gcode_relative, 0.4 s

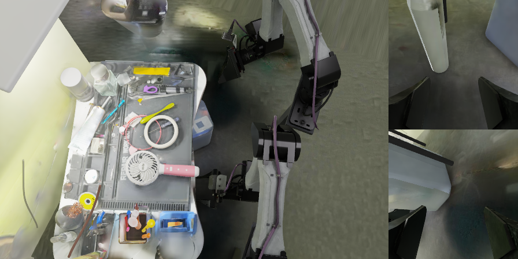R 284 -307 -167, 75 61 -27, 18 -58 -79, 82. L 211 102 -198, 95 27 -18, 27 -96 0, 69. Camera 189 193 814, 11 -27 -96, -93 -37 0

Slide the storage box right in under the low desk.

T1 G91 G1 X0.0 Y0.0 Z0.0 A0.0 B0.0 C0.0 S82.5
T2 G91 G1 X-11.7 Y-45.1 Z0.7 A7.2 B2.9 C-8.2 S38.9
